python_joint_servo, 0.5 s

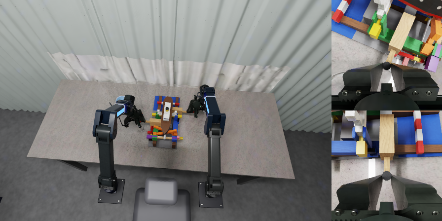R joints 1 159 139 -72 -30 95, 504 -158 87, -6 50 -86, 99 -5 -10, 16. L joints -4 126 82 -36 27 -118, 417 140 101, 7 -46 -88, -93 -34 11, 16. Camera -82 -27 1173, 47 2 -88, 4 -100 0
right.servo_j([0.018, 2.777, 2.423, -1.253, -0.521, 1.655])
right.gripper.move(0.016)
left.servo_j([-0.075, 2.206, 1.431, -0.621, 0.470, -2.063])
left.gripper.move(0.016)

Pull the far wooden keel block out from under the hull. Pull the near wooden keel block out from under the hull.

right.servo_j([-0.102, 2.768, 2.400, -1.283, -0.501, 1.520])
right.gripper.move(0.000)
left.servo_j([0.102, 2.224, 1.424, -0.640, 0.488, -1.864])
left.gripper.move(0.000)
